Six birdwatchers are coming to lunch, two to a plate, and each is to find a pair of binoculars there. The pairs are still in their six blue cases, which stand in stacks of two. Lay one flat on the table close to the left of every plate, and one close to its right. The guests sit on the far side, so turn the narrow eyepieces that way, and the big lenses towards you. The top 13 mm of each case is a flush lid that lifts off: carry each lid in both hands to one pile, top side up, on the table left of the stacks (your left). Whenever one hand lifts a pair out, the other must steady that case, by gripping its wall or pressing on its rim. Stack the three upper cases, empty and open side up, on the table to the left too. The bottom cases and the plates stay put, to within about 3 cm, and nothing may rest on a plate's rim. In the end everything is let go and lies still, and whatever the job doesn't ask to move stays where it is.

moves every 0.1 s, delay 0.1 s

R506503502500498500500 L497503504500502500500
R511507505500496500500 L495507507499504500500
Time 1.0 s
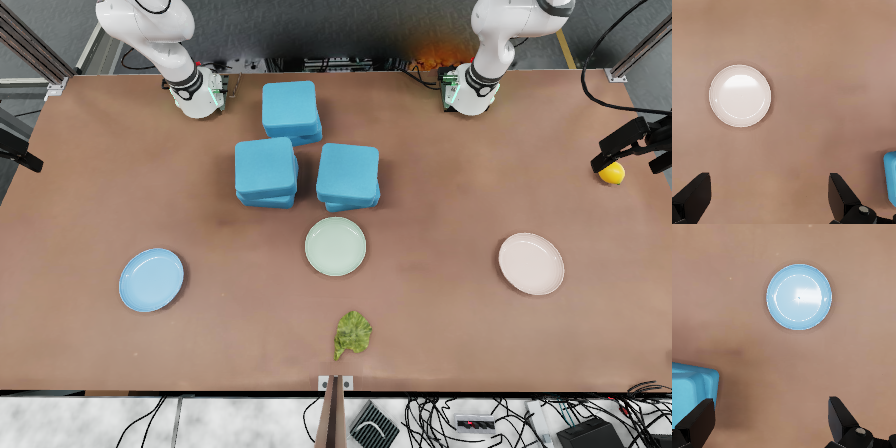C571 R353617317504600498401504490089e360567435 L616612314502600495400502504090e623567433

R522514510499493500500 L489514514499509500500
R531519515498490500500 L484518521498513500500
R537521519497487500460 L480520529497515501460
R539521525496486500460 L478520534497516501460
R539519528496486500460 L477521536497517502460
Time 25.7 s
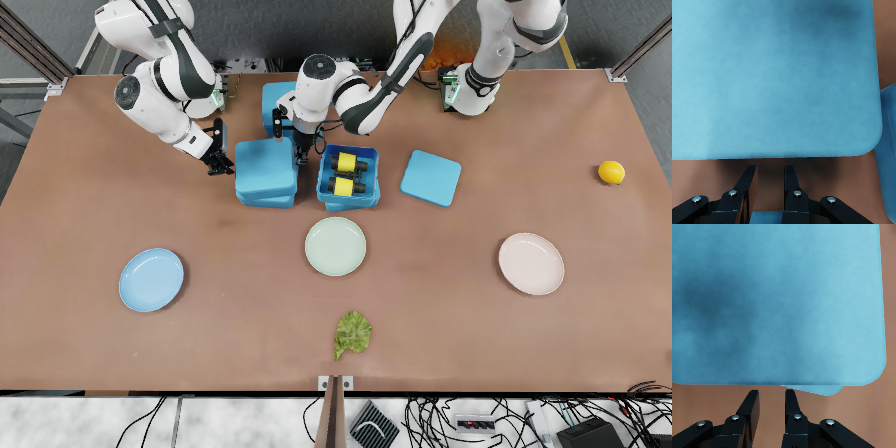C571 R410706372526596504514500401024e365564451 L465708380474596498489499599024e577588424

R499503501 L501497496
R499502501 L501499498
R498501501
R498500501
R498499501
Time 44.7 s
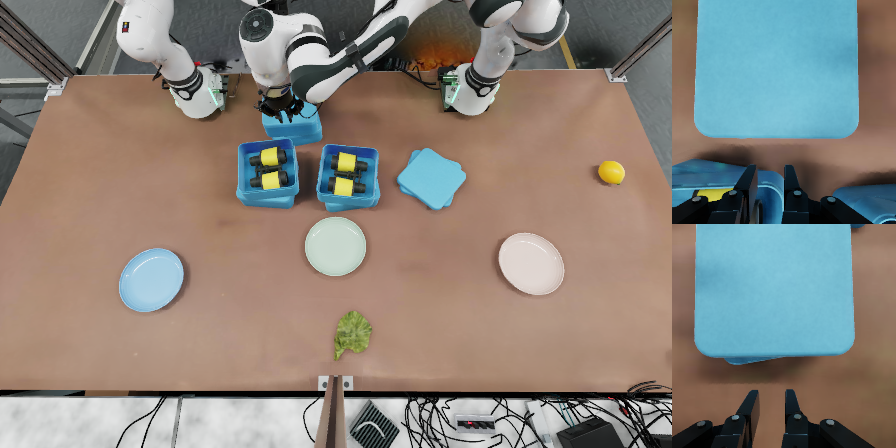C571 R451689469501598479400500493024e346565464 L456690406499598521600499508024e572595421

R504534502 L500532502
R504541502 L497538503
R505541501 L495540503
R506534499 L493534503
R507528496 L492529503
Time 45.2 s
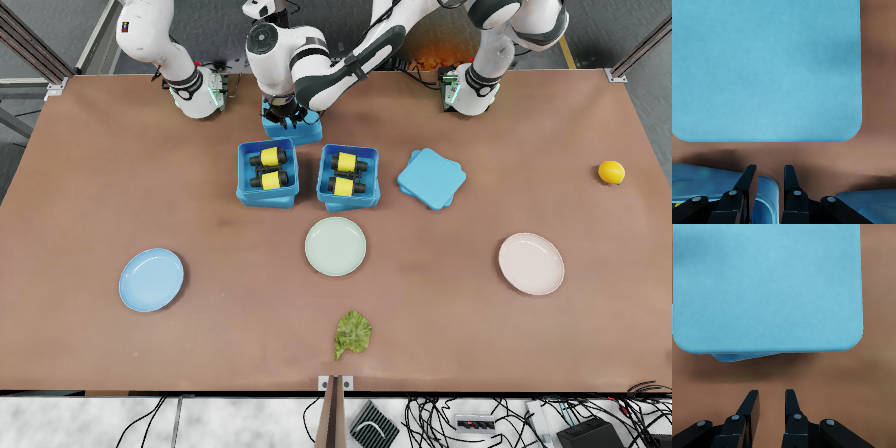C571 R450699470501598480400500493024e352564464 L458700407500598520600498508024e571596420

R508523493 L492524503
R508517492 L492519503
R507513491 L492514504
R506509490 L493510504
R506506489 L493508504
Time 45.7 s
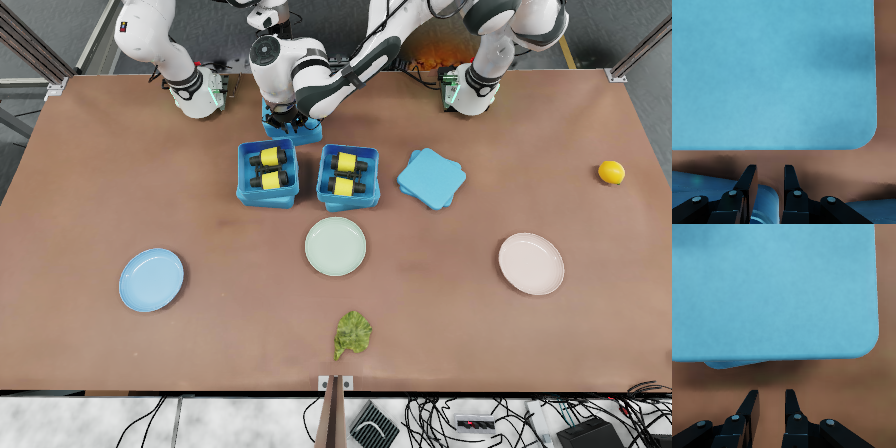C571 R451706469500598480400499493024e360564464 L458706408500598521600498507024e569599419

R505505489 L493507504
R505505488 L493507504
R505505487 L493507504
R505505489 L494507503
R505505491 L494507502
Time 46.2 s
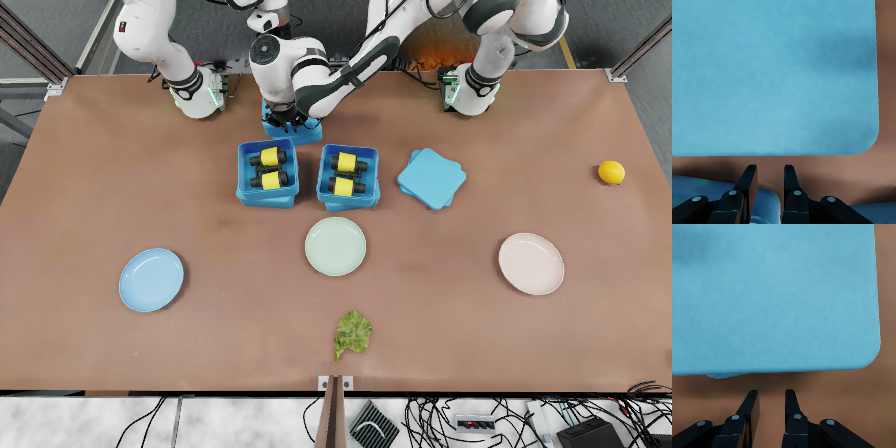C571 R451706466500598480400499495024e360564464 L457706409500598521600498507024e569599420

R505504493 L494507502
R505504494 L495506501
R505504494 L496505501
R505504494 L497503501
R504504495 L498501501
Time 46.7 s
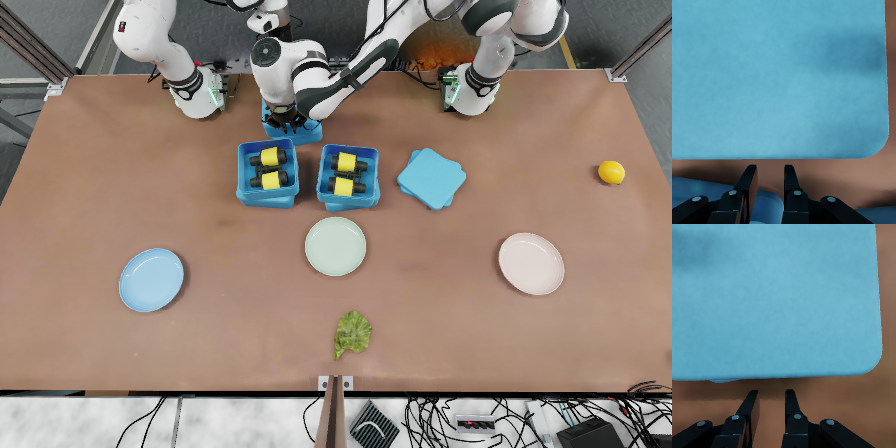C571 R452706465501598479400500494024e361564464 L456708409499598521600500507024e569599419

R502504498 L498499501
R501503500 L498497501
L499497501
L499498500
R501498501
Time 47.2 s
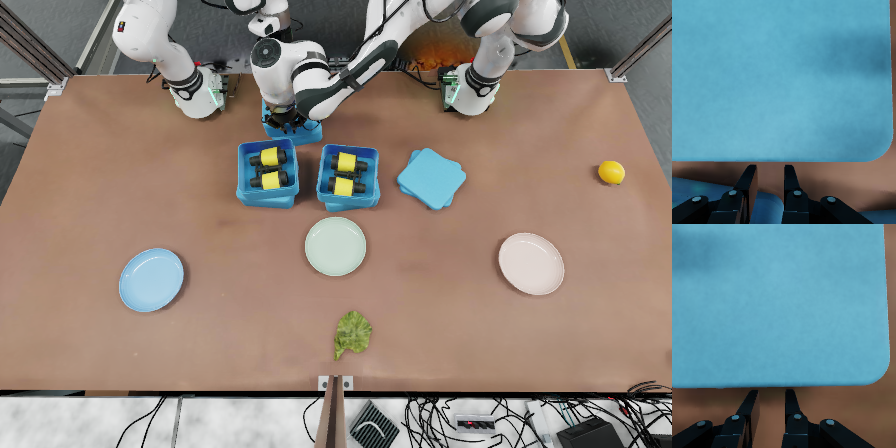C571 R452707464501598479400500493024e362564464 L456708410499598521600500508024e569600419

R501498500
R502498500
R502498500
R502498500
R501498500
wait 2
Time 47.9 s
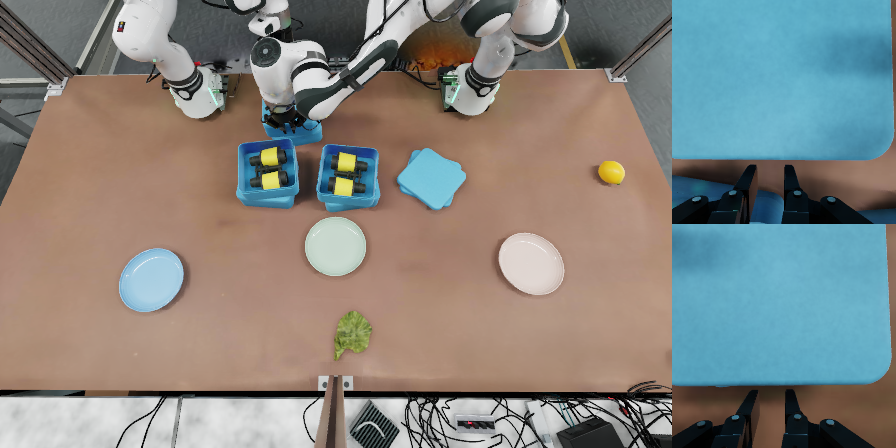C571 R452707464501598479400500492024e362564464 L456708409498598521600500508024e569600419

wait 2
R500499496 L500500506
R500498492 L500499511
R500498491 L500499515
R500498492 L500499516
R499498493 L501500516
R499498493 L501500519
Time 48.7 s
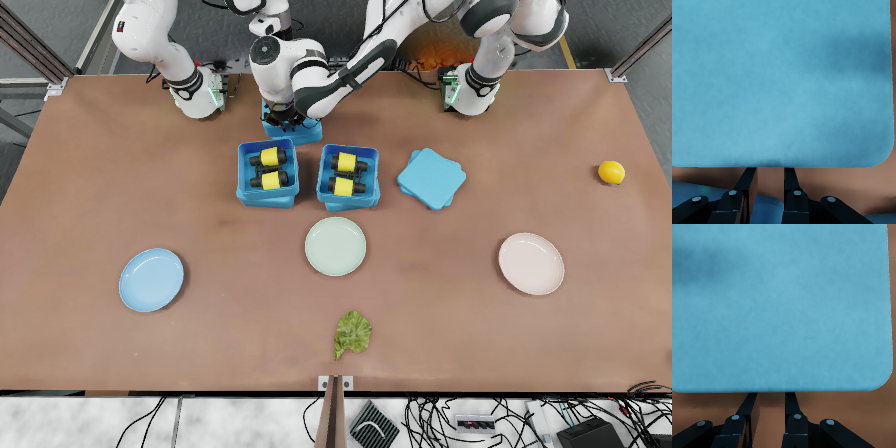C571 R453707463501598479400500492024e363564464 L455707411498598521600500507024e569600419

R499498493 L501500520
R499498492 L501500521
R499493492 L501495523
R500488491 L501490525
R501479491 L502481526
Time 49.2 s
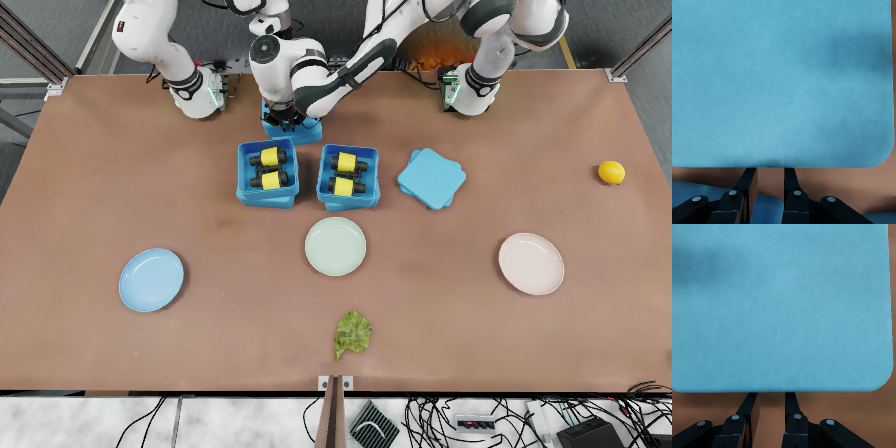C571 R453707463501598479400500492024e362564464 L455707411499598520600500508024e569599419

R502469490 L504472527
R507467486500499499500 L513471526501497500500
R512468482499497499500 L522473525502495500500
R517476476499494499500 L536482521504492500500
R521484471499493500500 L545489518506490500500
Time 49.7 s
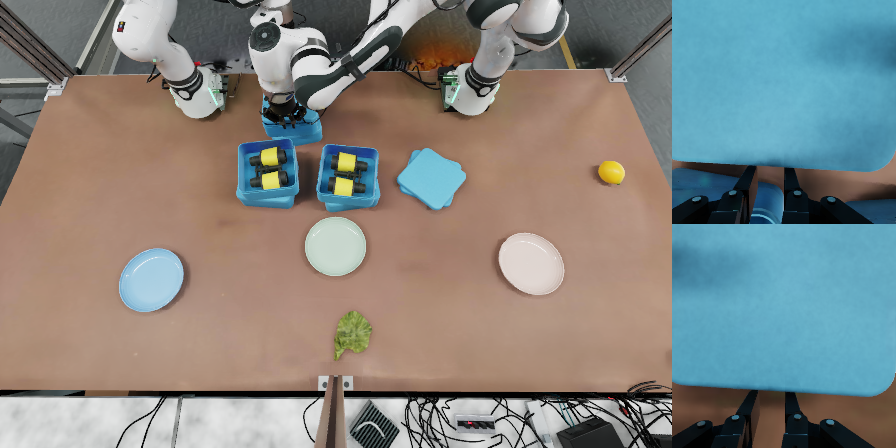C571 R456701462503598479401500489024e359564464 L458701409498598518600500509024e572595421

R521490470498493500500 L545494518507490501500
R525494467498492501500 L547496515507489502500
R528497467497491501500 L547496514506488502500
R531500469498492501500 L544495514506489503500
R534503468498492501500 L546494514505489503500
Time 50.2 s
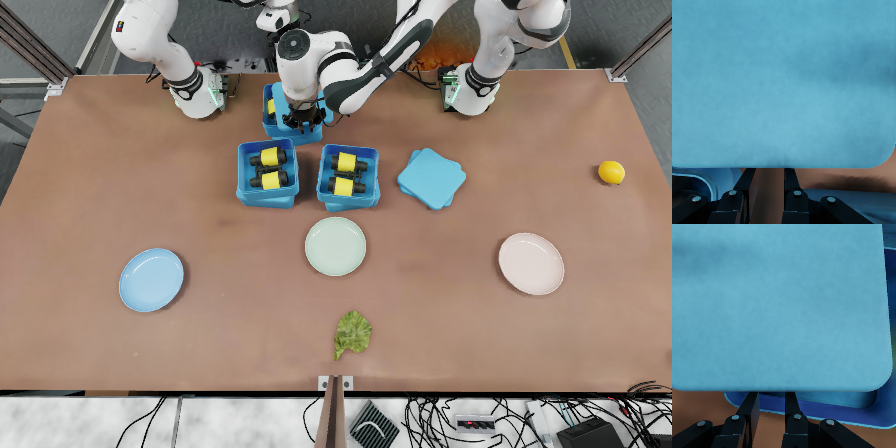C571 R463697455506597478402501478024e361564463 L473700404497598520598499521024e582586421

R537504467498491501500 L546493513505490503500
R537505468498491500500 L544493513505491503500
R538505467499491500500 L545493512505490503500
R539504466499491500500 L545494511505490503500
R538503466499491500500 L543494511504490503500
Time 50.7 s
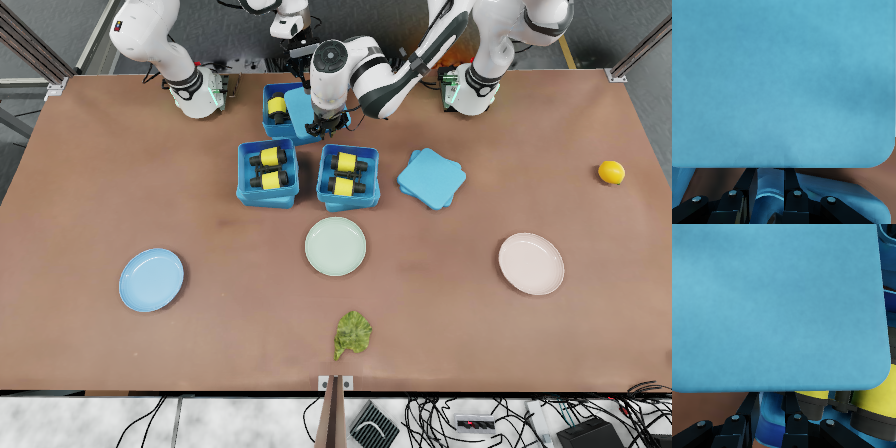C571 R473696447508597478406500467024e369564460 L489700398494597522594498533024e592578424

R540503464498491499500 L543494510504490504500
R541503464498490499500 L544494509504490504500
R541503464498491499500 L542494510504490504500
R543503463498491499500 L543495509503490504500
R545503462498490498500 L544495509503490504500
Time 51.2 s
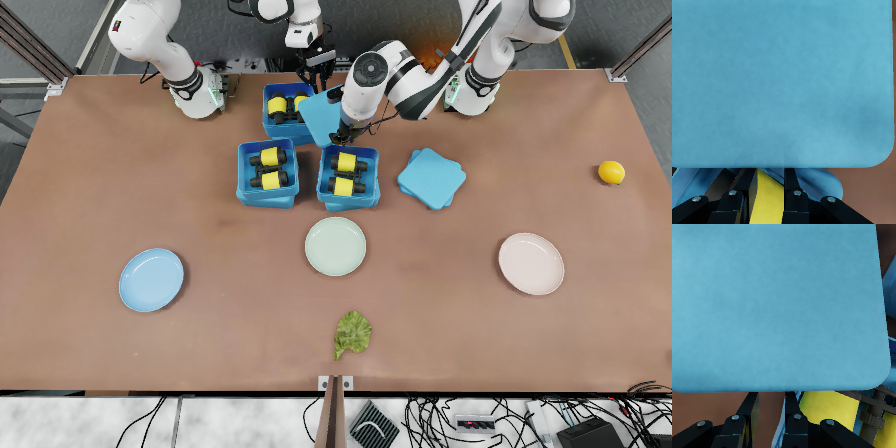C571 R483696439510597478410499456024e378565456 L506701392490596524590498544024e600572429

R544503463498491498500 L541495510502490503500
R546502462498490498500 L542495509502490503500
R547502461498490498500 L542494509502490504500
R547502462498491497500 L540494509502490504500
R549502461498491497500 L541494509502490504500
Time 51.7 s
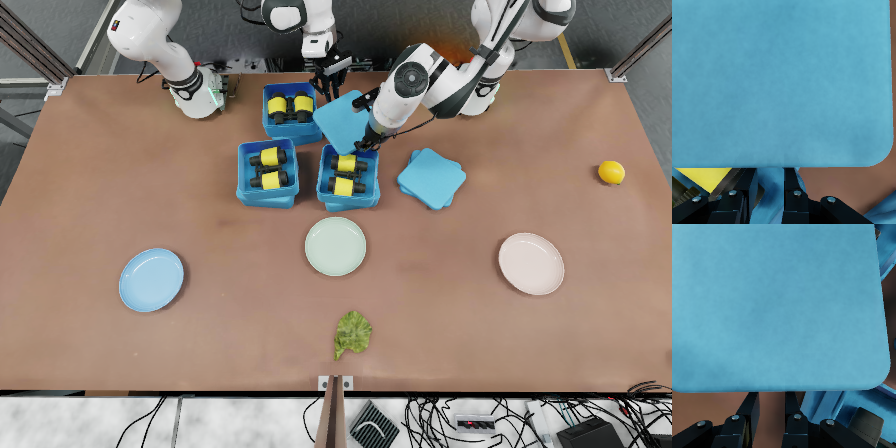C571 R494696430513597479417499444024e386568452 L522701387486596525583498555024e606568436

R551502460498491497500 L541494508502489504500
R550502461498491497500 L538494509502490504500
R552502460498491497500 L539494509502490505500
R553502460498490497500 L539494509502489505500
R552502462499491496500 L536493510502490505500
